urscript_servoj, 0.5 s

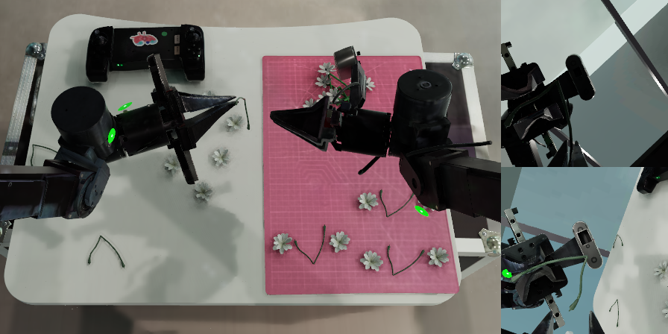R joints 12 102 45 39 -60 53, 364 -58 213, 27 95 -16, 31 -25 -92, 22. L joints -21 110 47 65 50 -140, 374 10 239, 33 -94 2, 72 26 65, 3. Camera 0 -4 845, 42 -2 -91, -2 -100 1
servoj([0.2036, 1.7825, 0.7900, 0.6858, -1.0416, 0.9190]) # right
rq_move(194) # right
servoj([-0.3649, 1.9223, 0.8191, 1.1321, 0.8673, -2.4422]) # left
rq_move(247) # left

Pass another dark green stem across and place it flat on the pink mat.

servoj([0.2616, 1.8338, 0.8654, 0.6290, -0.9905, 0.9101]) # right
rq_move(196) # right
servoj([-0.3669, 1.9203, 0.8196, 1.1352, 0.8676, -2.4431]) # left
rq_move(255) # left
